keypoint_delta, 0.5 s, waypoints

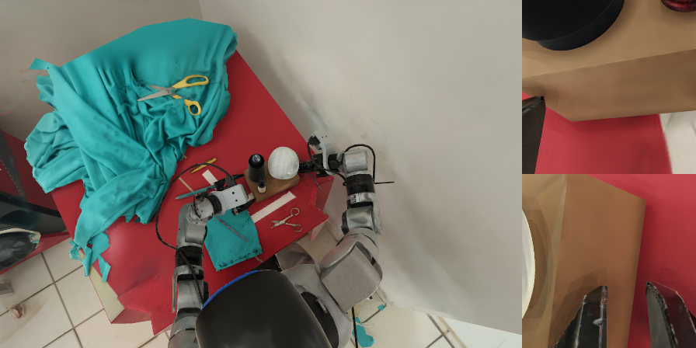R 103 827 273, -74 66 12, 64 65 41, 14. L -42 824 212, 69 53 50, 39 30 -87, 65. Camera 855, 0 96 29, 100 0 0

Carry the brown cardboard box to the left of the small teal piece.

R494497499490488496494496500 L507493502502493506507493498
